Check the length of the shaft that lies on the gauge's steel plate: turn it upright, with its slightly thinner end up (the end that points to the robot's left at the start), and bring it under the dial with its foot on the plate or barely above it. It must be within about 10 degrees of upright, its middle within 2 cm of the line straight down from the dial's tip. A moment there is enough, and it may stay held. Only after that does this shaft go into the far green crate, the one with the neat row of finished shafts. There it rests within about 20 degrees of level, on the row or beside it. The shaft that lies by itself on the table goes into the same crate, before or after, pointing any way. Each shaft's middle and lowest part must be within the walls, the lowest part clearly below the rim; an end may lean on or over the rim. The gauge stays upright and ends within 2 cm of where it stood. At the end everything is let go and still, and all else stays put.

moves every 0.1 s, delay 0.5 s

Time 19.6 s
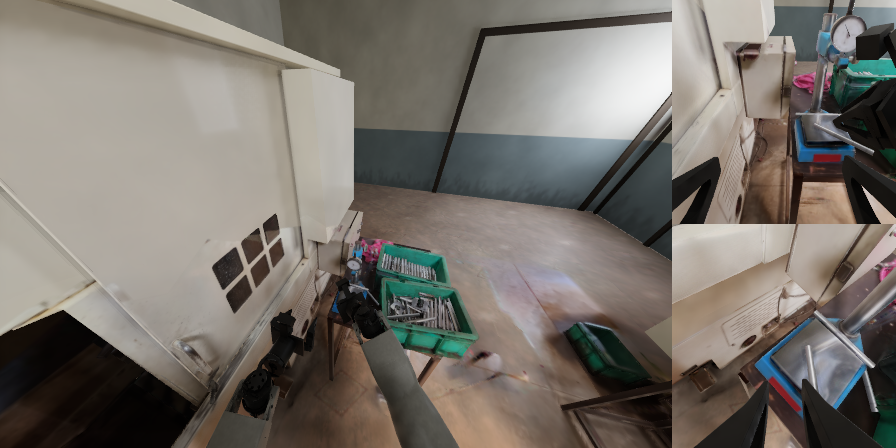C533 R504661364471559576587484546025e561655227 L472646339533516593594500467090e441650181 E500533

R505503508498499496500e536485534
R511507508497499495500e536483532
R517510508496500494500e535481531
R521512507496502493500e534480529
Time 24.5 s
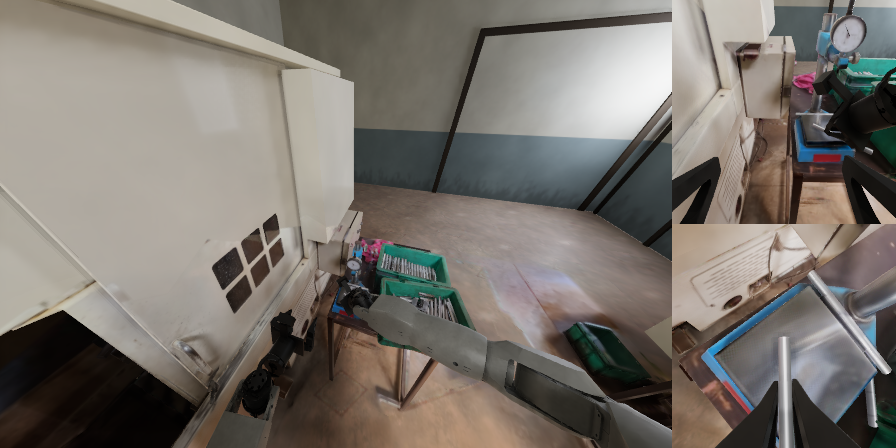C533 R513683377485577562584477549011e606623278 L472646339533516593594500467090e441650181 E500533

hold
R497492490502501500490
R493485480503501501490
R488481475506501504490
R485478479509501506490e511501491
R487474485514502507490e511502489
R491471490518502507490
R492468492520503508490
R491473488518503509490
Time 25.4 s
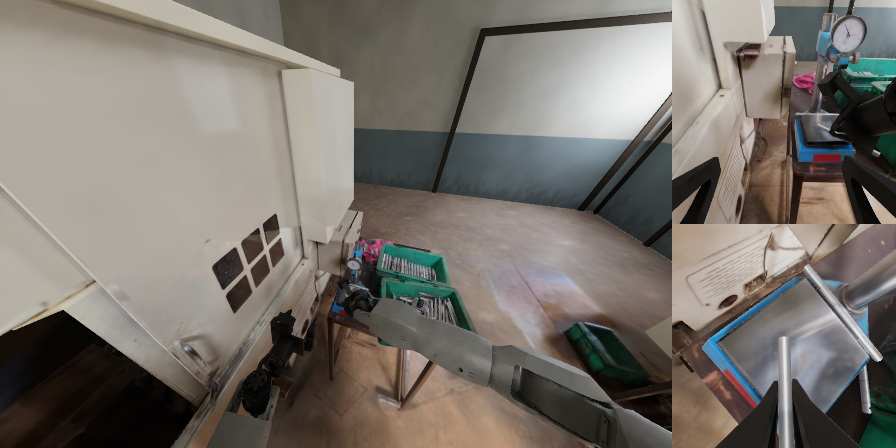C533 R513680371486575565585475547011e608624275 L472646339533516593594500467090e441650181 E500533

R490475486518503508490e498517476
R490475486518503508490e494520473
R490478485517504509490
R486479485517502509490
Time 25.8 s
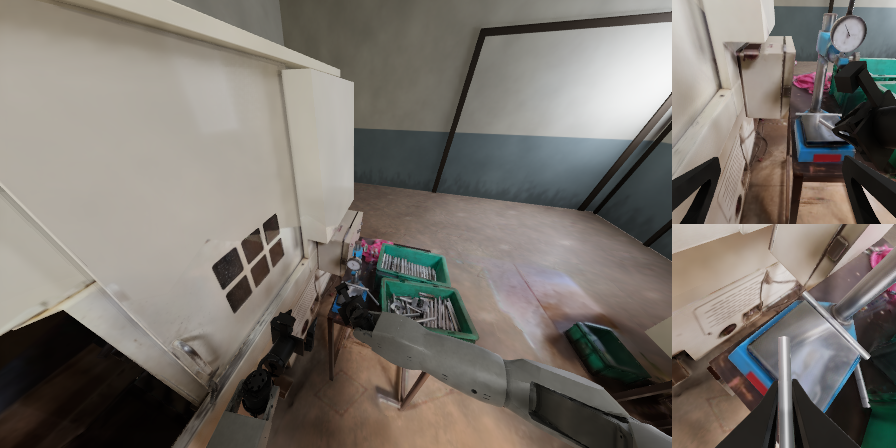C533 R510671368483556581589473537011e611627269 L472646339533516593594500467090e441650181 E500533

R488478492518502509490
R493477498519503509490e482521474
R497482504519504508490e477524471
R499489502520504509490e474524471
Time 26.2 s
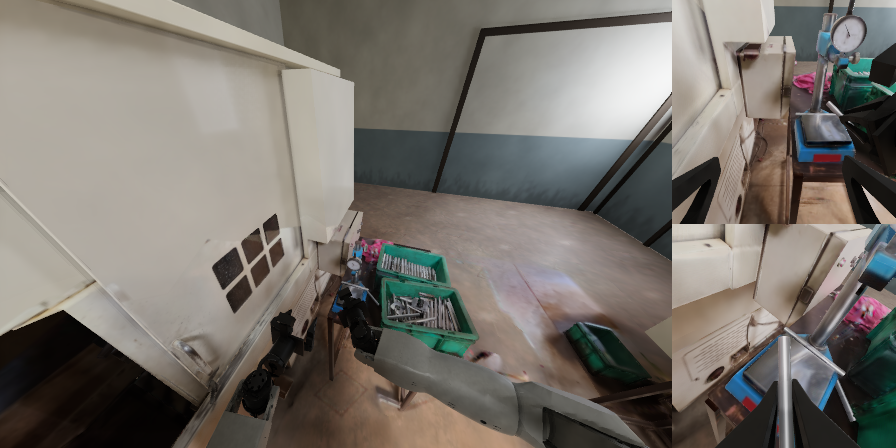C533 R510663363485532593593473525011e612632261 L472646339533516593594500467090e441650181 E500533

R496504499516503509490
R498504504516503509490
R502495513519503508490e468513490
R504488518520503508490e463514490
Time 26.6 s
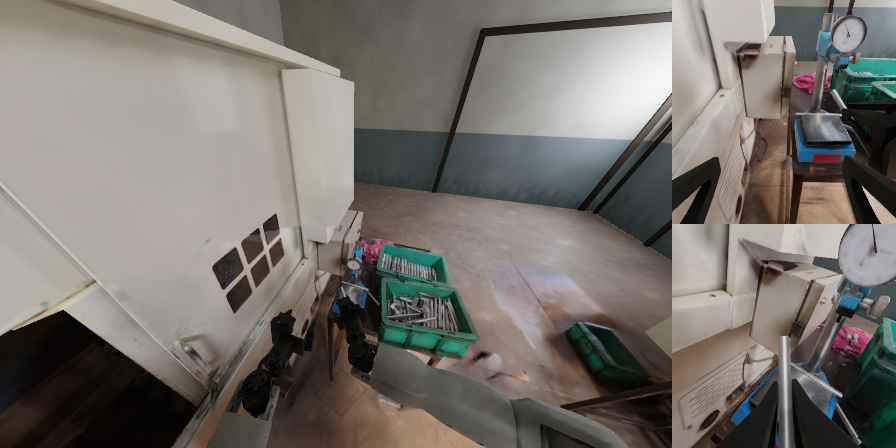C533 R509653365487503599596477513011e608637255 L472646339533516593594500467090e441650181 E500533

R502495513517504509490
R495503505514502508490
R495498505511501506490e466508493
R497494507509501505490e466508491
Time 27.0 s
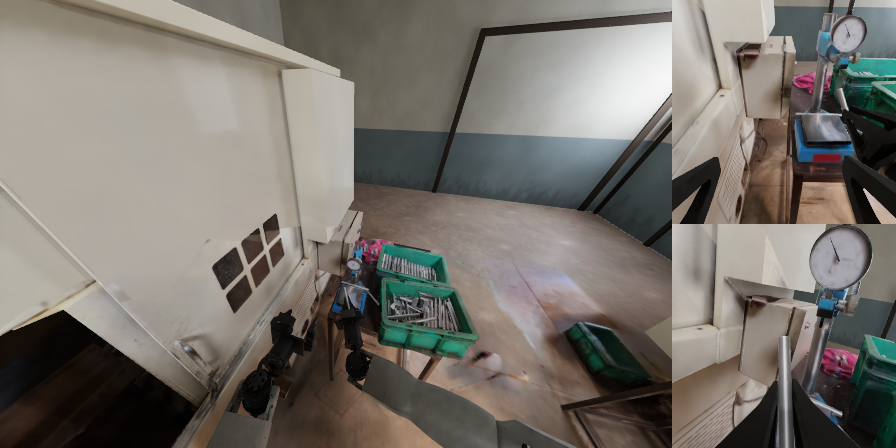C533 R510657366491477597599484505011e598644249 L472646339533516593594500467090e441650181 E500533

R498493505509502506490
R493498502509500505490
R496494505508501504490e468503497
R499492507508502505490e463503494
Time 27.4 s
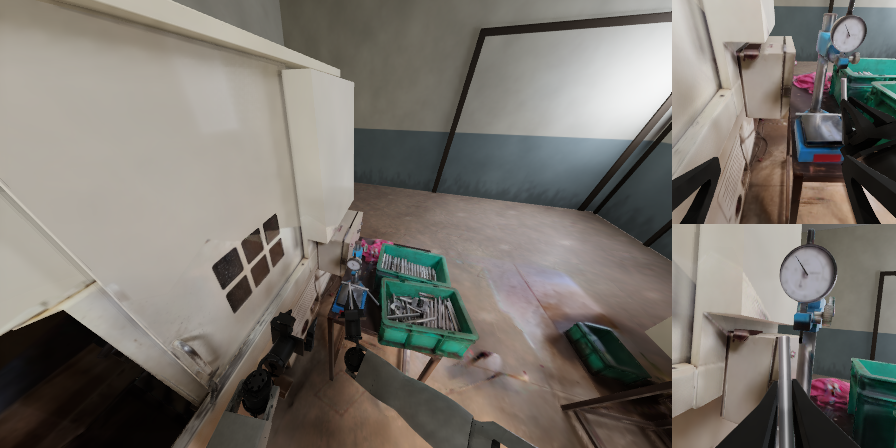C533 R513658370498459591600491499011e588647248 L472646339533516593594500467090e441650181 E500533

R497494504509501505490
R491497500505500504490
R492497499e486500497
R496494499
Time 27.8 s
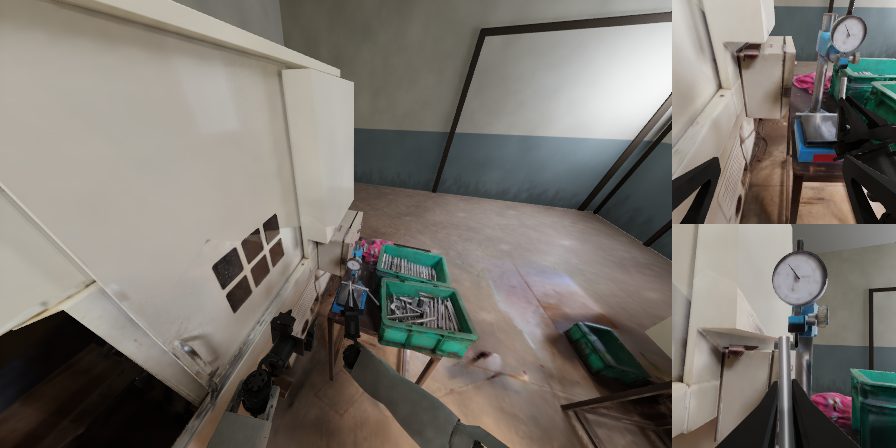C533 R515658373502447584600497495011e576650246 L472646339533516593594500467090e441650181 E500533

R498492500
R497492500
R497492501
R498493500
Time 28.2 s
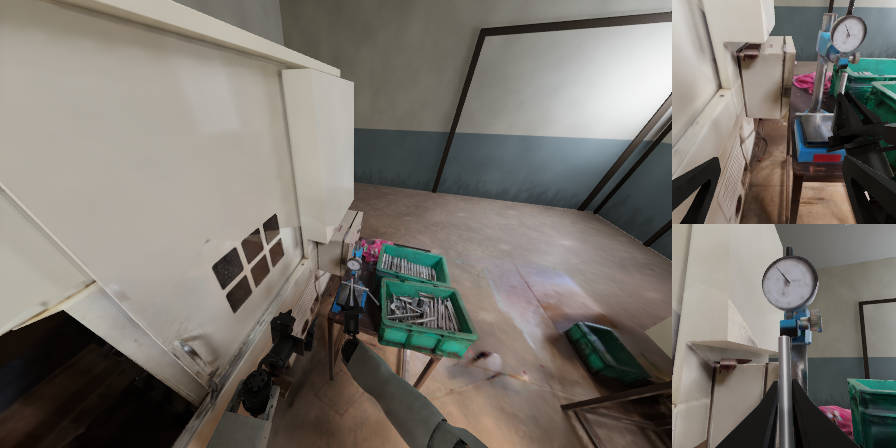C533 R514658375505441581600501494011e567650246 L472646339533516593594500467090e441650181 E500533

R498495500
R498496500
R499498500
hold
